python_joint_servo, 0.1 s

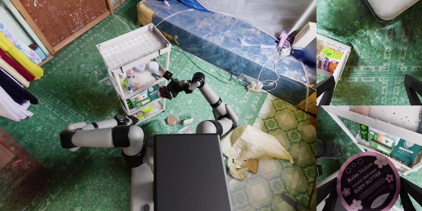R joints -31 37 -14 -136 92 84 14, 386 2 620, 20 67 -71, 86 -47 -20, 77. L joints -57 82 -94 -129 -33 14 -51, 245 241 358, 1 3 -100, -83 55 1, 89. Camera -161 43 1494, 46 0 -89, 0 -100 0
right.servo_j([-0.548, 0.644, -0.251, -2.374, 1.608, 1.467, 0.249])
right.gripper.move(0.077)
left.servo_j([-1.003, 1.423, -1.647, -2.243, -0.572, 0.246, -0.883])
left.gripper.move(0.089)

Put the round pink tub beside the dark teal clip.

right.servo_j([-0.679, 0.632, -0.392, -2.333, 1.605, 1.379, 0.335])
right.gripper.move(0.036)
